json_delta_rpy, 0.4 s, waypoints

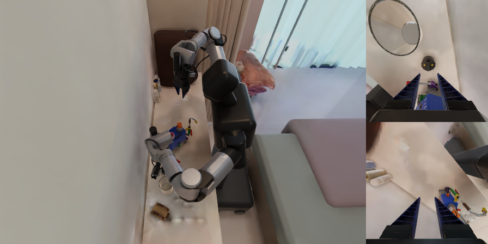R 253 -220 253, -1 -1 -100, -72 70 0, 40. L 347 178 83, 0 0 -100, 96 -29 0, 49. Camera 231 654 1118, 1 -61 -79, -100 -1 0

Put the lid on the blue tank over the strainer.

{"right": {"position": {"x": -0.2, "y": -0.2, "z": 0.1}}, "left": {"position": {"x": -0.9, "y": 0.4, "z": -43.2}, "rotation": {"roll": -0.1, "pitch": 0.2, "yaw": -0.9}, "grip": 0.22}}
